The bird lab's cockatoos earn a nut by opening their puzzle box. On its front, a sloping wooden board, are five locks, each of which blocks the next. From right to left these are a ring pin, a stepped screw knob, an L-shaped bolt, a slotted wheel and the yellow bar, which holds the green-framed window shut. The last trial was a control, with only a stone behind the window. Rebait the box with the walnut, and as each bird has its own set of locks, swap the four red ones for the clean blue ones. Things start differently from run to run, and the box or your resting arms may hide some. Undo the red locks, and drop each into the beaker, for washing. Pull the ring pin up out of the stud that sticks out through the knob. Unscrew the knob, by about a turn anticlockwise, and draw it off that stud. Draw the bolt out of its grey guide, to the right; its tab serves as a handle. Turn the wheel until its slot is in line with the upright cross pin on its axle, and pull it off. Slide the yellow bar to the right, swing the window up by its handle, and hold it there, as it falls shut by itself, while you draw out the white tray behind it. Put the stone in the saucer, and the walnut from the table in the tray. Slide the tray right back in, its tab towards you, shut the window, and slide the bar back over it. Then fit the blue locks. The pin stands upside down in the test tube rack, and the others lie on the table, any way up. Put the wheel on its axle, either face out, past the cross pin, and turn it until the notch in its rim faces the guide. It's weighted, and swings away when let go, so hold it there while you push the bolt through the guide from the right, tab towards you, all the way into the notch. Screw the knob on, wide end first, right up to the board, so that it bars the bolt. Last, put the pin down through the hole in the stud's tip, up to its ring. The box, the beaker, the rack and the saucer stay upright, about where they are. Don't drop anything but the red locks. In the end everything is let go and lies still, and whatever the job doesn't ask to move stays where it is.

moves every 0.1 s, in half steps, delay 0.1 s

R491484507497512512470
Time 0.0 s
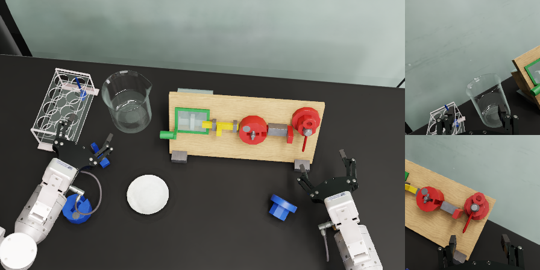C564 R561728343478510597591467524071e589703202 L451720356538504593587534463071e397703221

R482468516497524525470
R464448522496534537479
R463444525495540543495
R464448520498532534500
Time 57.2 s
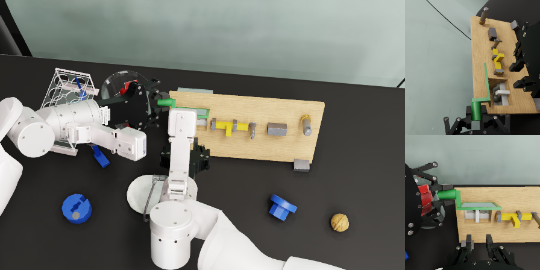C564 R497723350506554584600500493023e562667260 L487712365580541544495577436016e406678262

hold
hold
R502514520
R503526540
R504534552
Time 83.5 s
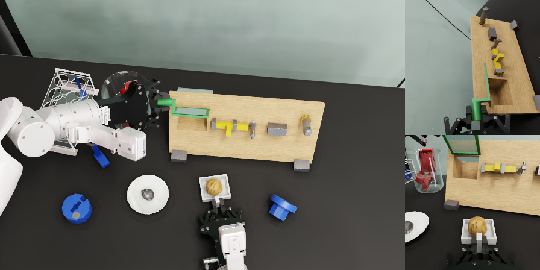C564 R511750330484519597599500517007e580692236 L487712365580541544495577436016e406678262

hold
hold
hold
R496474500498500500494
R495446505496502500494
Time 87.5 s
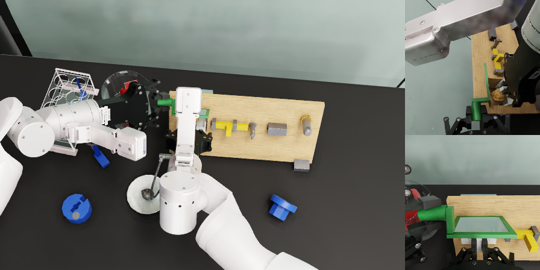C564 R498732363504559581600502494007e553678256 L487712365580541544495577436016e406678262

R502508516
R502506514
R501506512
R501506512
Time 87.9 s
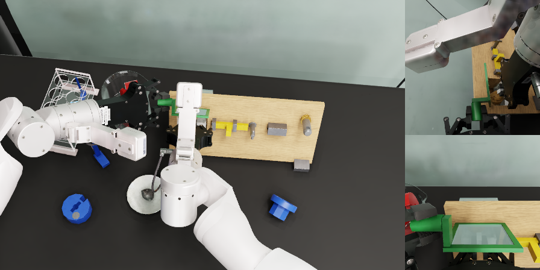C564 R498734366504559581600501494007e550677257 L487712365580541544495577436016e406678262

R501506512
R501506512
R501504506
hold
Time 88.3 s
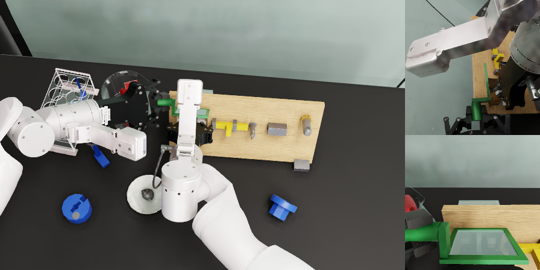C564 R498735368504559581600501494007e548676257 L487712365580541544495577436016e406678262

hold
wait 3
R500500500500500500514
R500500500500500500514
R500500500500500500511
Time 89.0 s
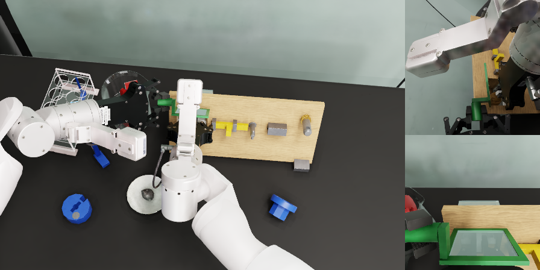C564 R498735368504559581600501494017e547676257 L487712365580541544495577436016e406678262

hold
hold
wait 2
R500486482
R500472464
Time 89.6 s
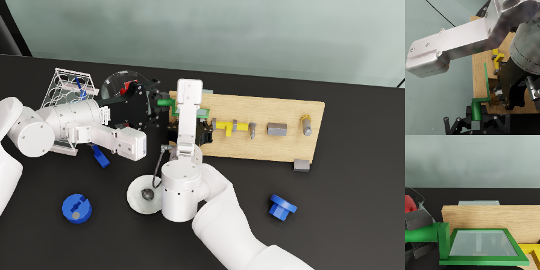C564 R498734368505559581600501494019e548677257 L487712365580541544495577436016e406678262

R498468454
R498468452
R517474454506500501507
R535480457512500501507
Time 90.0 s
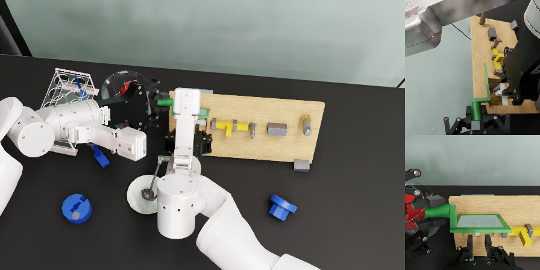C564 R498728359505558582600501494020e558678256 L487712365580541544495577436016e406678262

R568494461518502498505
R580500466522502497500
R575510471516502496500
R556510477512502497500
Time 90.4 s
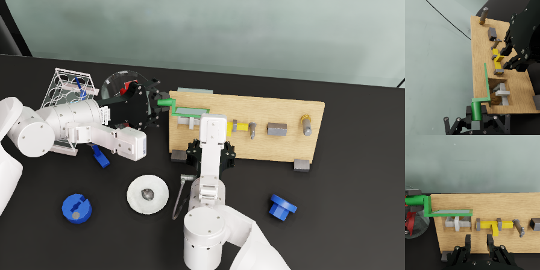C564 R510725352506546589600501493025e571681251 L487712365580541544495577436016e405678261

R529504488506502499500 L498512480
R513506494e509512489 L497522460
Re501510492 L497538456
L497548460
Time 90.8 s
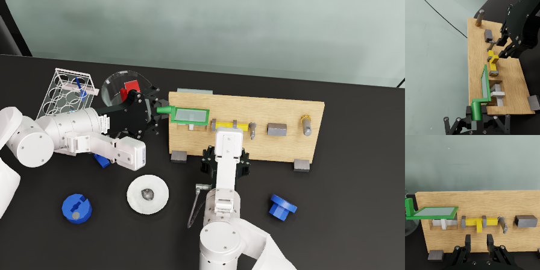C564 R515726350507542590600500492025e576682247 L487714360580541544496577437016e403680259

L498560468
L497570474
L499574488
L498570500
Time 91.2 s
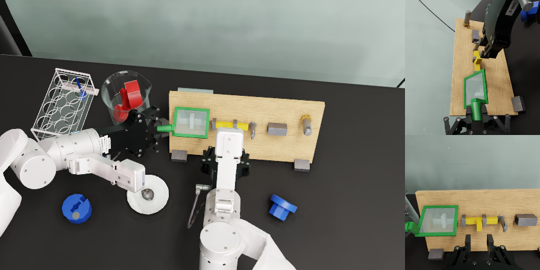C564 R515726350507542590600500492025e576683247 L487723356580540544495578437016e401683255

L500562514
L501556522
L500534516
L499516506
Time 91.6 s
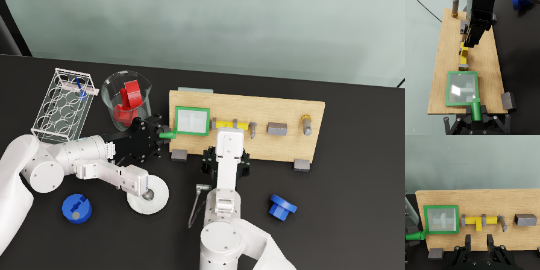C564 R516726350507542590600501492025e576683247 L487733358580541544495577437016e407685257

L500506500500500502519
L500506498500500502519
L498508498498500502513
L496510498
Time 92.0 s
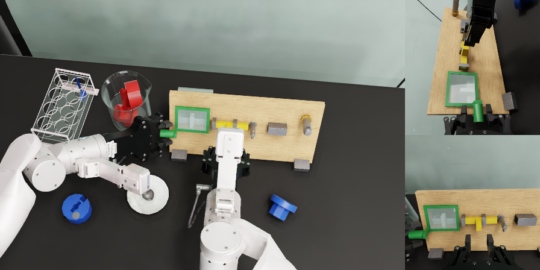C564 R516726350507542590600501492025e576683247 L487733359580540544495577437032e408685258

L498508498
L500504498
hold
L482492488
L463482478
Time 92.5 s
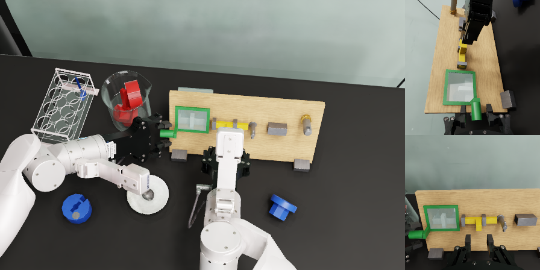C564 R516726350507542590600501492025e576683247 L486734358580541543495577436033e407685258

L453482480
L459484481
L478490489
L492498497
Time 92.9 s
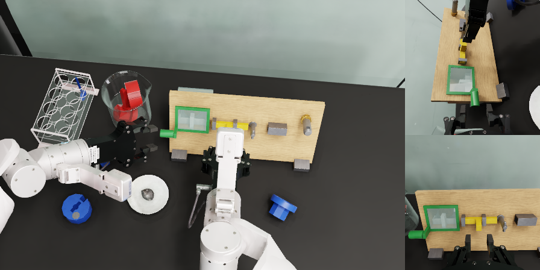C564 R516726350507542590600501492025e576683247 L479731355580542543495577436033e400684254

hold
hold
R500508516
R502516534
R505518540
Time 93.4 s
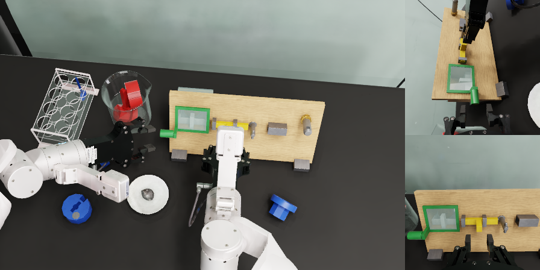C564 R516727352507543590600500492025e575683247 L479730354580542543495577436033e399684253

R504512536
R501510528
R492504519
R485500510
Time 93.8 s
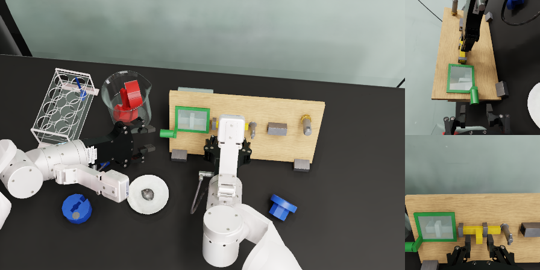C564 R516730358507543590600500492025e572683249 L479731354580542543495577436033e399684253

R481498506
R483498506
R482498504
R482498502
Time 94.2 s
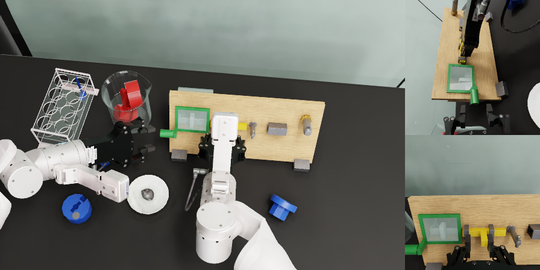C564 R514731359508543590600500492026e569683250 L479731354580542543495577436033e399684253

R484496502
R490496501
R494498501
R496498500
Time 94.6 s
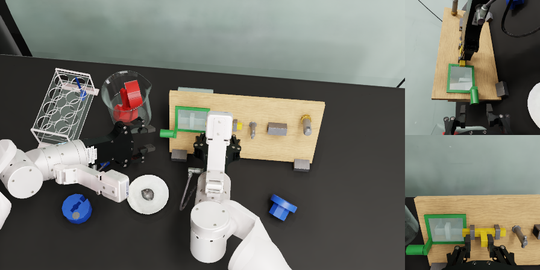C564 R512730360507543590600500492026e567683251 L479731354580542543495577436033e399684253

R496498500
R496498500
R496498500
hold
R496500500
R494500501
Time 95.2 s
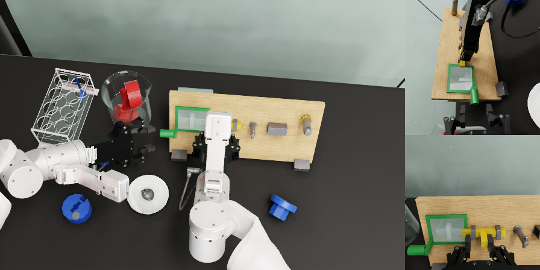C564 R511730360507542590600501492026e566683251 L479731354580542543495577436033e399684253

R494500501
R494500501
R494500501
R492500501
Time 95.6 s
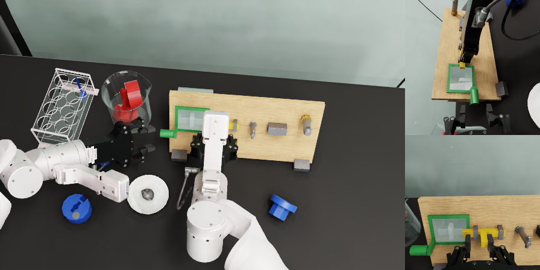C564 R510730360507542590600501492026e565683251 L479731354580542543495577436033e399684253

R494500501
R496500500
R500500500
hold
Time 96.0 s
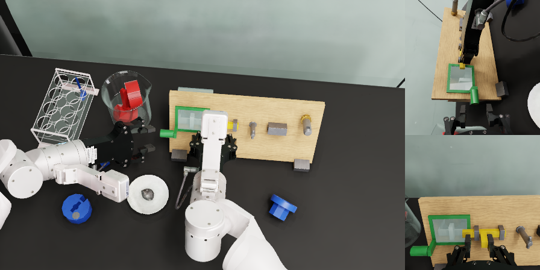C564 R510730360508542590600500491026e565683251 L479731354580542543495577436033e399684253

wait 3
R500494486 L476506483489498505538
R503488473 L454512467475496511538
R502486466 L428516456464496519527
R502488464 L421518449460496521508
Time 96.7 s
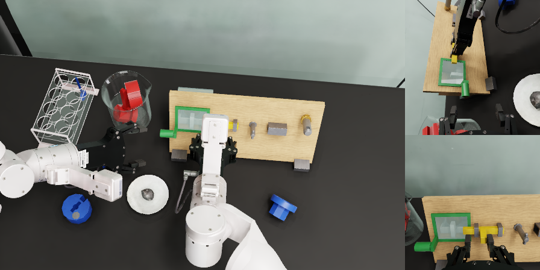C564 R510728357507542590600501492026e568683250 L473733349577551538492567426067e395683251

R501494478 L415514450460494523500
R501502494 L417514448459494523500
R504504500 L417514448459494523500
R504504500 L417514450459494523500
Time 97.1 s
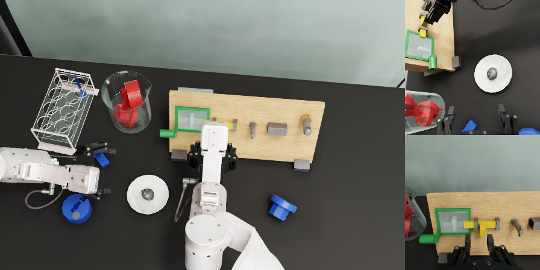C564 R510727353507542591600501492026e570683249 L456737338566572521486539409071e388677249

R504504500 L418514452459494523500
R504504500 L420514453460494521500
R502502500 L437512463470494516500
L453508476477496513500e492466513
